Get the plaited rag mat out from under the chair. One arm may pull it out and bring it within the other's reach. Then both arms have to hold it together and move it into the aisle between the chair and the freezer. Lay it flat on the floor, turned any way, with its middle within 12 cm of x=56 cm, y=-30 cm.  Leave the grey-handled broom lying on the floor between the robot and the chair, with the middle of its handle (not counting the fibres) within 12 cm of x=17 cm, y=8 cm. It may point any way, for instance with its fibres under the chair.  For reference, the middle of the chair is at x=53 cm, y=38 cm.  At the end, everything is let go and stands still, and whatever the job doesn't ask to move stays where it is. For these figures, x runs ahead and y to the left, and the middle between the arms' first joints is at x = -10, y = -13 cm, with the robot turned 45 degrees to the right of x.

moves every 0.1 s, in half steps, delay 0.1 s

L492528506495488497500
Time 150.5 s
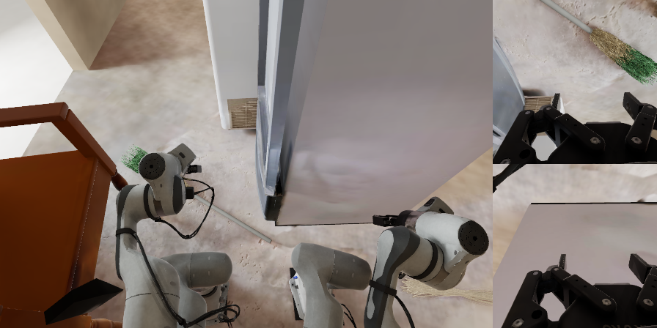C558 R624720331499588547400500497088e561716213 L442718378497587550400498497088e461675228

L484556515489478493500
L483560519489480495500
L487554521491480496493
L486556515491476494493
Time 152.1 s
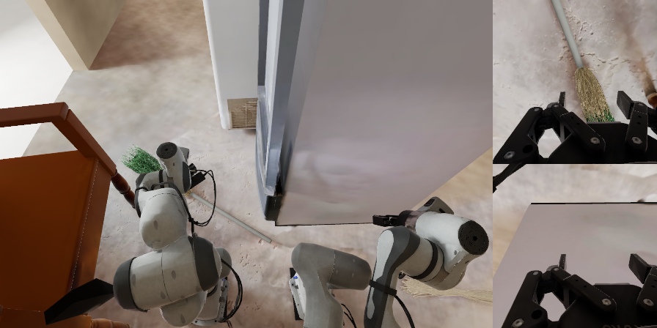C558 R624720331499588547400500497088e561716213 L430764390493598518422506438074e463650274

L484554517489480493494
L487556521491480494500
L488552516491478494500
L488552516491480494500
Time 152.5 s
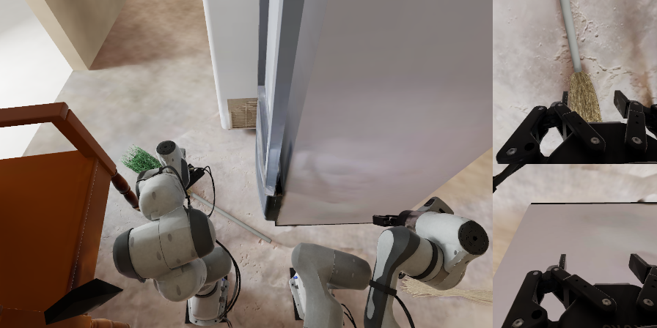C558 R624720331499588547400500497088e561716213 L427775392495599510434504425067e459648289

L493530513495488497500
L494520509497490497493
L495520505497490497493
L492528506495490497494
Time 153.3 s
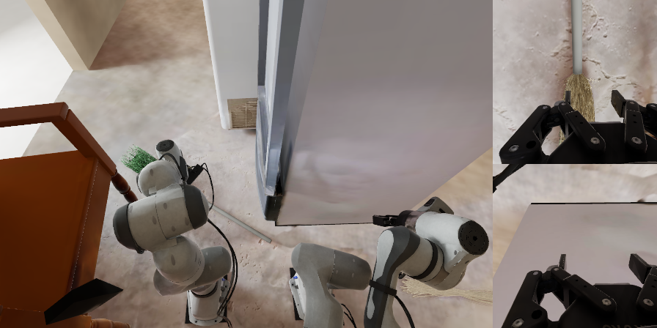C558 R624720331499588547400500497088e561716213 L424787395499600502446501416060e454650305

L495514505499494498500
L494514507497494497500
L497510503
L501504502
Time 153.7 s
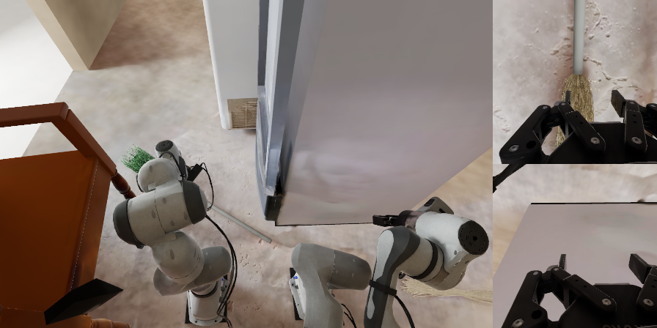C558 R624720331499588547400500497088e561716213 L424789396500600500450500414060e453651308

hold
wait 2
L517524496
L535548492
L546566490502502500500
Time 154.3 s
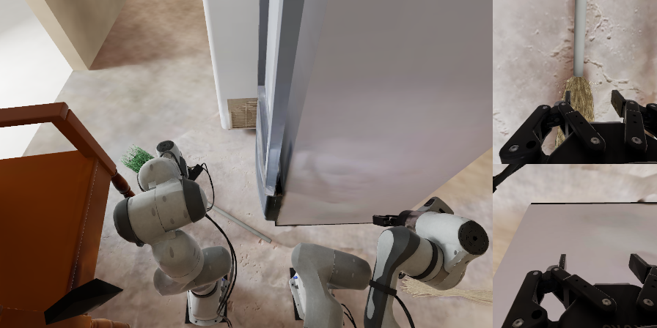C558 R624720331499588547400500497088e561716213 L427794395500600499450500414060e452651310

L526542496
L515532497
L513534497
L521546497
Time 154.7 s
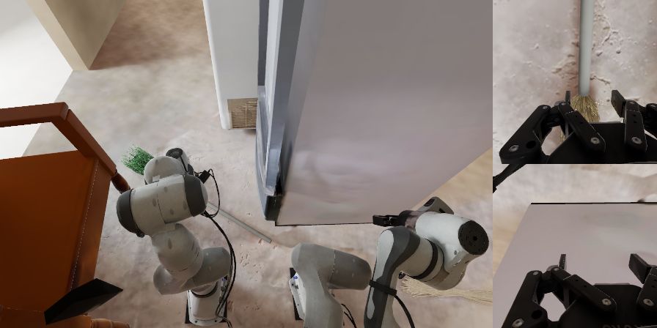C558 R624720331499588547400500497088e561716213 L432801394500600500449500414060e452653315

L517538498500502502500
L508518500
L502514500
L498520500
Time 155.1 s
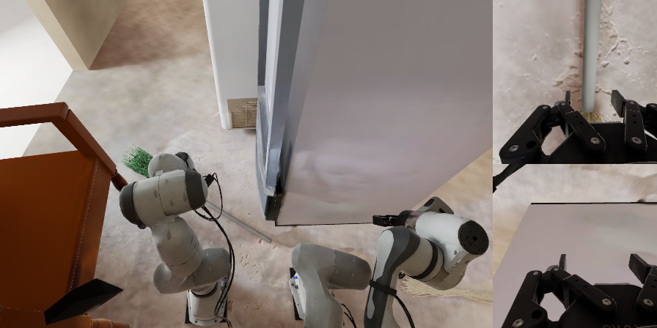C558 R624720331499588547400500497088e561716213 L435808394500600500448500414060e451655320

L498522500
L498518501
L499514504
L500516502
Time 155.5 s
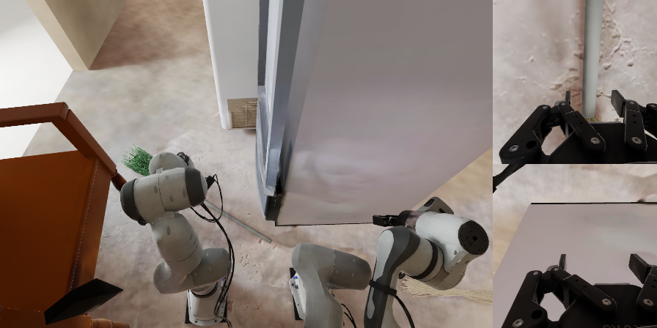C558 R624720331499588547400500497088e561716213 L435811393500600500448500414060e450657323

L498518501
L498510501500500500460
L498504501500500500460
L498500501500500500460
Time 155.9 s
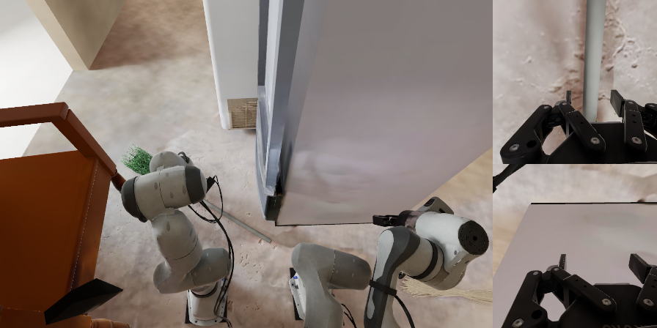C558 R624720331499588547400500497088e561716213 L435814394500600500448500414053e450658325

L500500500500500500460
L500500500500500500463
L498500500500500500473
L498500500500500500478
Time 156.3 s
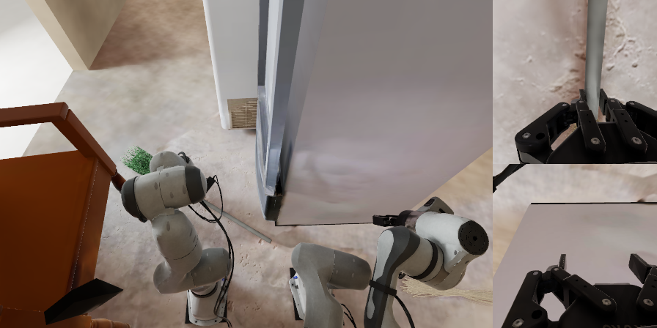C558 R624720331499588547400500497088e561716213 L435813394500600500448500414022e450657325

L500500500500500500478
L500500500500500500478
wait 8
L530476513504516501490
L559454527506530501490
L583442524506534501490
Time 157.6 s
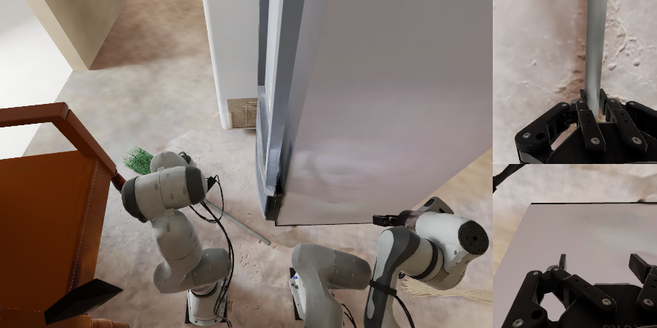C558 R624720331499588547400500497088e561716213 L438811396500600502442501419022e451657324

L577448513504534501490
L563468495506532499490
L561480480505528497490
L549488477503520497490
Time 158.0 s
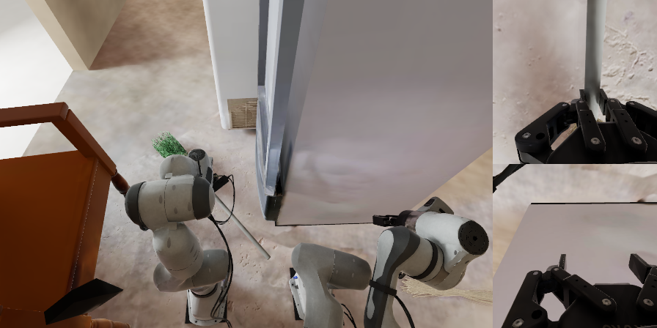C558 R624720331499588547400500497088e561716213 L454802398500600505424504436022e457653315

L546492472503518497490
L550496465505522497490
L555500454505522495490
L556498456505522495490
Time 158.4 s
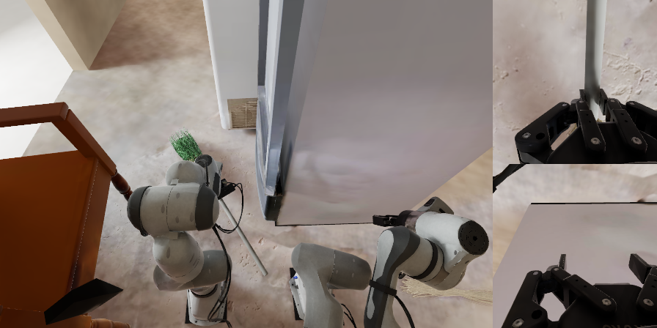C558 R624720331499588547400500497088e561716213 L467801389504600508413507451022e461651308

L553496459503522495490
L553498459503522495490
L556500458504526493490
L557502460504530491490
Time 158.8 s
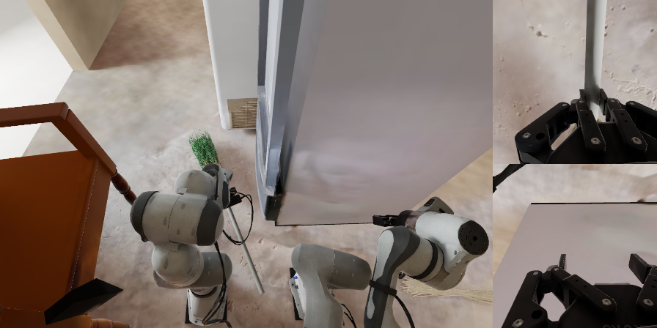C558 R624720331499588547400500497088e561716213 L477801381509599508407511465022e464650303

L538500478504518493490
L527500492502518492490
L525502500500528490490
L533516502499532485490
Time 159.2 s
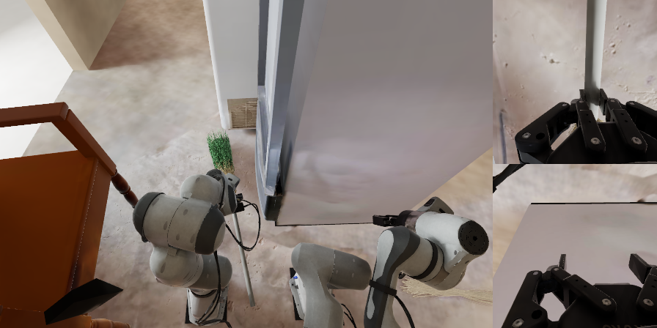C558 R624720331499588547400500497088e561716213 L485801376516598507403517482022e465650301

L529524507499528487490
L515520508498516491490
L509516506499504496490
L505516503498500500490
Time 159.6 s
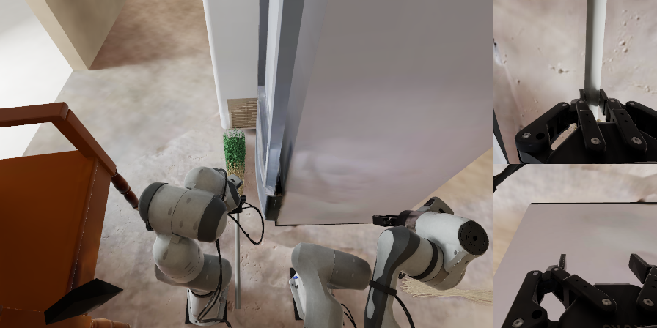C558 R624720331499588547400500497088e561716213 L490805377524597503403524497022e466651308

L504524501
L503518503
L503514503
L504514501498502500490
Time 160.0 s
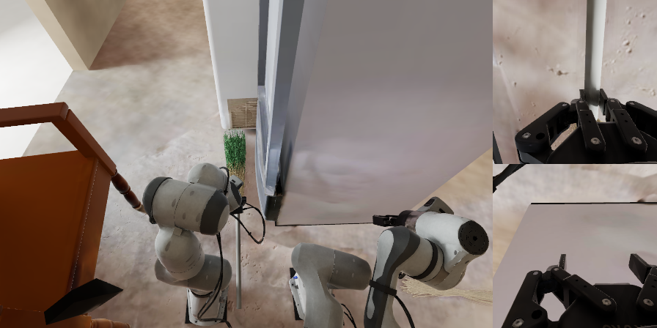C558 R624720331499588547400500497088e561716213 L490809377524597502403524497022e467652313

L504516501
L503514503
L501506502
hold
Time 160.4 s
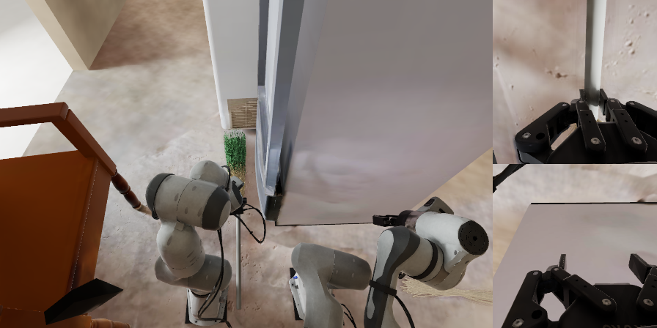C558 R624720331499588547400500497088e561716213 L491812377524597501403524497022e467653316

hold
hold
L501500502500500500523
L500500502500500500523
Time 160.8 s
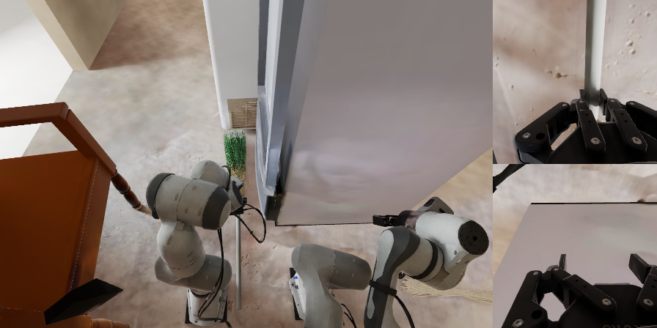C558 R624720331499588547400500497088e561716213 L491812377524597501403524497022e467654316

L500502502500500500523
L500502500500500500516
L498502500500500500506
hold
